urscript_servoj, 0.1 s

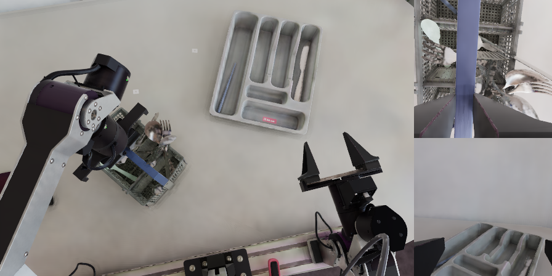R joints 3 1 0 -1 -2 -2, 238 -283 206, 100 4 -3, 4 -100 4, 87. L joints -25 105 105 -91 0 -67, 298 142 221, 0 1 -100, 64 -77 -1, 16. Camera 147 -1 762, 26 -5 -96, -19 -98 0
servoj([0.0469, 0.0092, 0.0063, -0.0116, -0.0290, -0.0274]) # right
rq_move(0) # right
servoj([-0.4445, 1.8370, 1.8294, -1.5854, 0.0053, -1.1689]) # left
rq_move(210) # left

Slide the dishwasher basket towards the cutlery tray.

servoj([-0.4486, 1.8468, 1.8428, -1.5866, 0.0127, -1.1676]) # left
rq_move(255) # left
